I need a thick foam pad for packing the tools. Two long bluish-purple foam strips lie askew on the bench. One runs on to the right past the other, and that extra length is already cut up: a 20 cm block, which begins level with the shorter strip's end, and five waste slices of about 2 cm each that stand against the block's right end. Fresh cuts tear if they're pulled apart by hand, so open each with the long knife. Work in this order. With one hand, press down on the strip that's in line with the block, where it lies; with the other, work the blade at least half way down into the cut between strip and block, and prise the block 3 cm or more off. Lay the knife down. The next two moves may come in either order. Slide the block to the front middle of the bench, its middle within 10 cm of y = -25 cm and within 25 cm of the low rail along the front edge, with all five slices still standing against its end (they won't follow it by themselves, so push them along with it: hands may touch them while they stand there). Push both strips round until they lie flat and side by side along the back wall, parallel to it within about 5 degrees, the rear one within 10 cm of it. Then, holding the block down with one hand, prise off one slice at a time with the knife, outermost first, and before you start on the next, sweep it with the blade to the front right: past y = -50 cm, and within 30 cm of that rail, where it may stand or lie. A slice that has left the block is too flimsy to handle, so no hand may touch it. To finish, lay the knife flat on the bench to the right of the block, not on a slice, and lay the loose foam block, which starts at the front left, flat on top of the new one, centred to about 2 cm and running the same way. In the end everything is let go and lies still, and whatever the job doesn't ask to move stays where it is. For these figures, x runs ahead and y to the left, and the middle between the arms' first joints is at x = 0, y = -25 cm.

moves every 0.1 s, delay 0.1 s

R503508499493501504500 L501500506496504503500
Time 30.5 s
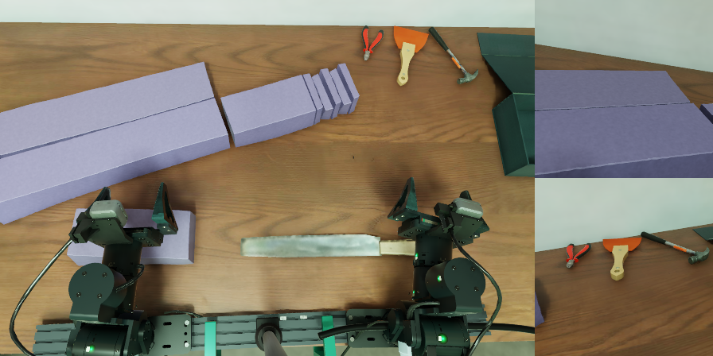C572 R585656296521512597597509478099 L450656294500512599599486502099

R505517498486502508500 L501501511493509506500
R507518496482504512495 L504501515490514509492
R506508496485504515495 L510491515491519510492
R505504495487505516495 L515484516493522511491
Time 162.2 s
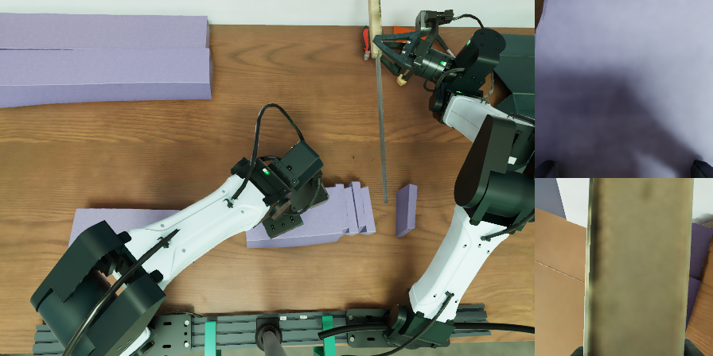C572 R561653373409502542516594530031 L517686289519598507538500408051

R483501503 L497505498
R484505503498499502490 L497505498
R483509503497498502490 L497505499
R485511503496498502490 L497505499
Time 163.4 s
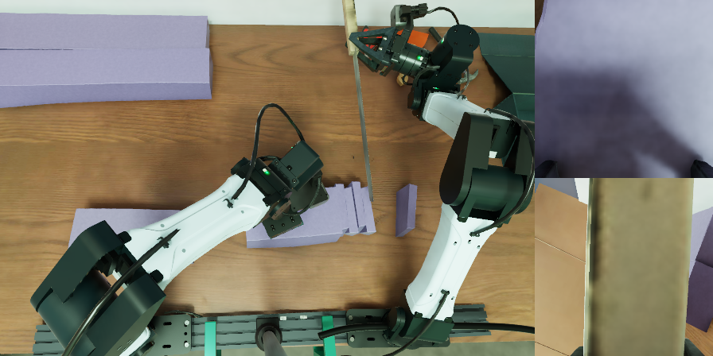C572 R550652373406499535512593534031 L517686289519598507538500408051

R498515504495501501490 L497505499
R498514504496501501490 L497505498
R498513504497501501490 L497505498
R498513503497501501490 L497505499
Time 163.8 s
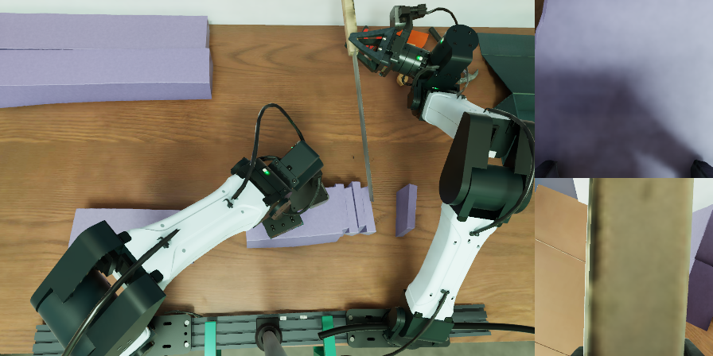C572 R550653373406500535512594532031 L517686289519598507538500408051

R499508502497501501490 L497505499
R500503501 L497505498
L497505498
L497505498
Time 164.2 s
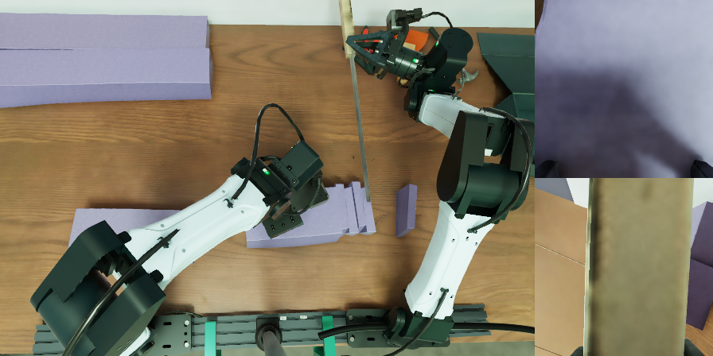C572 R549655374407500536512595530031 L517686289519598507538500408051

L497505498
R499501500 L497505499
R499502500 L497505498
R498503499 L497505498
R498504499 L497505498
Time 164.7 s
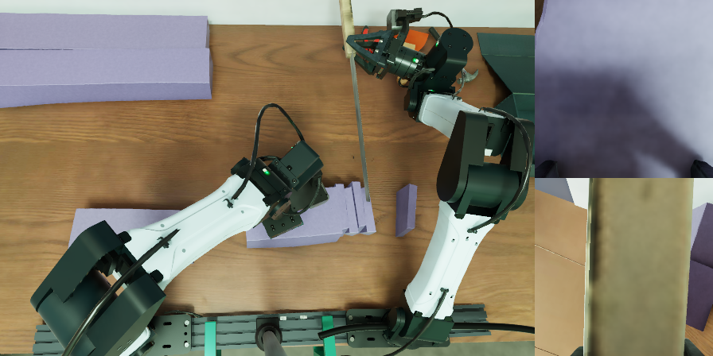C572 R549655374407500536511595530031 L517686289519598507538500408051

R498504499 L497505498
R499505499 L497505498
R499505499 L497505498
R499505499 L497505498
R499504499 L497505499
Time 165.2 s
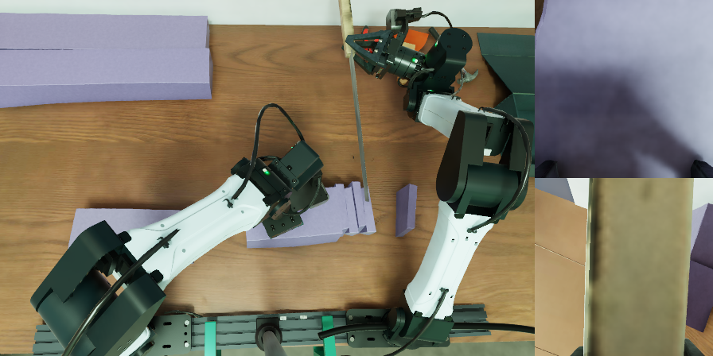C572 R549655374407500536512595531031 L517686289519598507538500408051

R499503499 L497505499
R500503499 L497505499
R500503499 L497505498
R500503499 L497505498
R500503499 L497505498
L497505498
L497505498
